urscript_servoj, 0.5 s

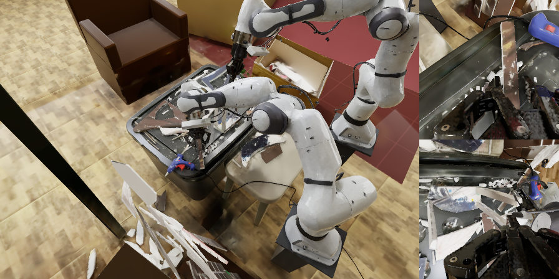R joints 34 12 -16 -105 35 119 7, 570 -18 309, -4 47 -88, 13 88 46, 0. L joints -33 58 25 -73 -4 96 37, 586 231 29, -44 41 -80, 76 65 -8, 36. Camera 175 768 1065, 32 -49 -81, -84 -55 0
servoj([0.5919, 0.2084, -0.2705, -1.8326, 0.6033, 2.0758, 0.1282]) # right
rq_move(255) # right
servoj([-0.5708, 1.0151, 0.4309, -1.2809, -0.0681, 1.6691, 0.6505]) # left
rq_move(151) # left

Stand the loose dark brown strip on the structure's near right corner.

servoj([-0.5629, 1.0215, 0.4248, -1.2696, -0.0710, 1.6693, 0.6507]) # left
rq_move(161) # left
